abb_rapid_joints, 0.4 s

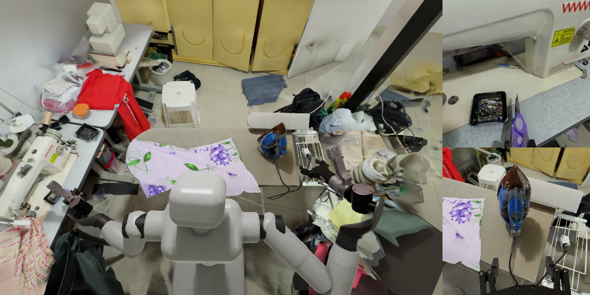R joints -67 46 106 -122 51 60 68, 257 -432 440, 73 32 -60, 39 -92 0, 71. L joints 9 18 -58 -79 -18 36 1, 235 766 46, 42 68 -60, 85 -52 0, 31. Camera -147 -47 1327, 48 -1 -88, 1 -100 2
T_ROB_R: MoveAbsJ [-66.9,45.9,105.8,-122.4,50.7,59.8,68.5], vmax, fine, tool0;
T_ROB_R: g_MoveTo 70.6;
T_ROB_L: MoveAbsJ [8.9,18.1,-58.0,-79.1,-17.7,36.5,1.0], vmax, fine, tool0;
T_ROB_L: g_MoveTo 30.6;

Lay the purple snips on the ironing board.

T_ROB_L: MoveAbsJ [8.3,19.6,-55.4,-91.5,-18.8,48.8,0.6], vmax, fine, tool0;
T_ROB_L: g_MoveTo 13.4;
